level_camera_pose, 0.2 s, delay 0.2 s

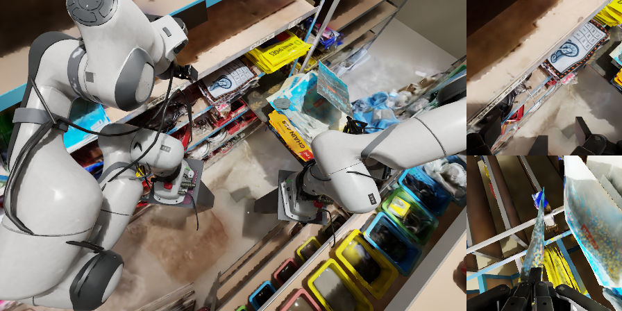R 652 833 505, -13 6 99, -41 91 -11, 2. L -174 471 432, 5 89 45, 99 1 -13, 88. Camera 1167, 1 95 32, 100 -2 0
R663708376487506599459591489002 L457618358505589545599501487088

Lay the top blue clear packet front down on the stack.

R665731378483506598501600494000
